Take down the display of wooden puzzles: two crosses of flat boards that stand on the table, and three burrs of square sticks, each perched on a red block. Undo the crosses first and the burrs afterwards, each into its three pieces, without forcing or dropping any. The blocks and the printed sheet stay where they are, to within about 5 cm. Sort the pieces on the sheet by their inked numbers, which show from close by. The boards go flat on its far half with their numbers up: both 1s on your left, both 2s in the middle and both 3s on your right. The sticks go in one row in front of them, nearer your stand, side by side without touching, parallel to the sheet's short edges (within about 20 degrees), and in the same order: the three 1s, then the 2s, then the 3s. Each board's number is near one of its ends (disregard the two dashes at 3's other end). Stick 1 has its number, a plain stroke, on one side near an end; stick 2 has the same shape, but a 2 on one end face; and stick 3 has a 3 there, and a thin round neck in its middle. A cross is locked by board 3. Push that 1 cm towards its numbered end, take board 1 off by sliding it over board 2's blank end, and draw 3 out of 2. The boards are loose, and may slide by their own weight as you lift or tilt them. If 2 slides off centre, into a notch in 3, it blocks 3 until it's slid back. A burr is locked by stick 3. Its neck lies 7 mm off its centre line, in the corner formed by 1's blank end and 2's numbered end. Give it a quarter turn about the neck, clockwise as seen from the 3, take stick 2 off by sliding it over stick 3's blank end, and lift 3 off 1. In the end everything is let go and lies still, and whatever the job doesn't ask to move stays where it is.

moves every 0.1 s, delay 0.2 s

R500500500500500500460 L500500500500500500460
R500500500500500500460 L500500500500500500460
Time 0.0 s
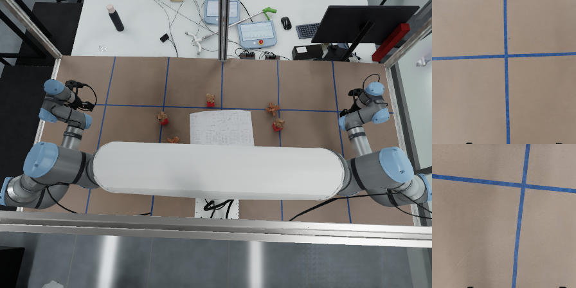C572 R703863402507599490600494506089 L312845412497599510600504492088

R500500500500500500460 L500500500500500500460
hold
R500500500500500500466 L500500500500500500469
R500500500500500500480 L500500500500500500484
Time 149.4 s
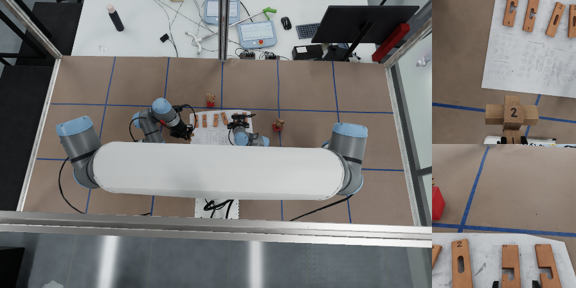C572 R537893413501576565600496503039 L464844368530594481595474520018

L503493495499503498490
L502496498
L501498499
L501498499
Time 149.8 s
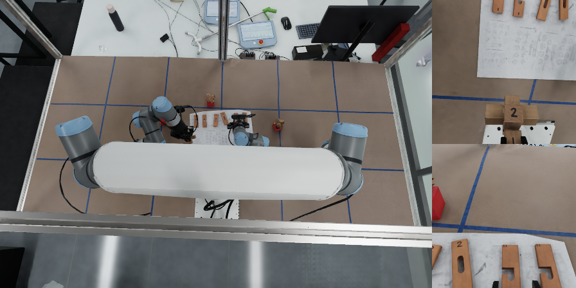C572 R537893413501576565600496503039 L465841364531592477595472514018

hold
hold
R498500499499500501500
R490500496498499504500
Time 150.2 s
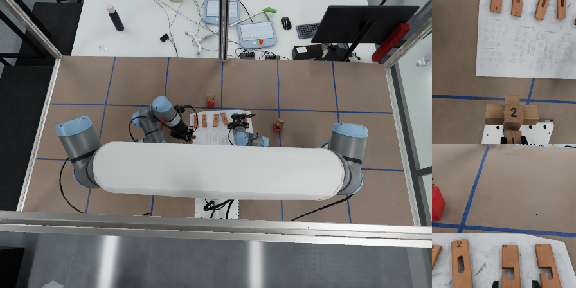C572 R537893413501576565600496503039 L465840364531592476595471513018

R478500492496496509500
R462498486493493515500
R447494480491489520500
R433487473489485525500
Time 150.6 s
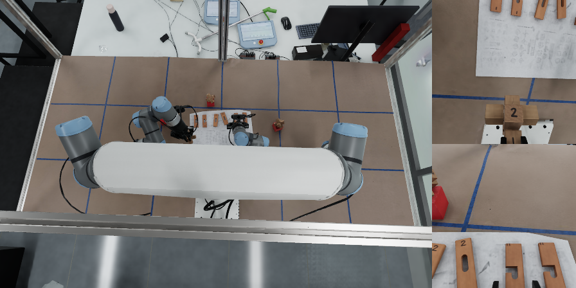C572 R535893412498577564600499504039 L465840364531592476595471513018

R422478465487481530500
R415468458487477534500
R412456450487473536500
R413444443489470538500
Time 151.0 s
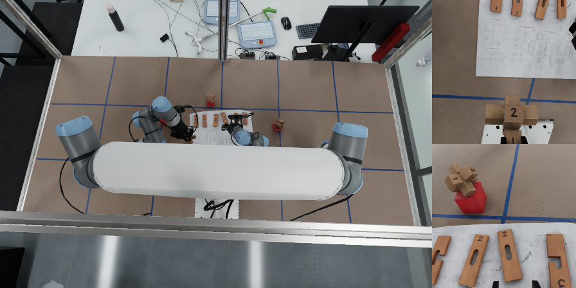C572 R520891407476579556597520514039 L465840364531592476595471513018

R419433436491467539500
R429424432494465539500
R441419428496464538500
R455417428499464536500
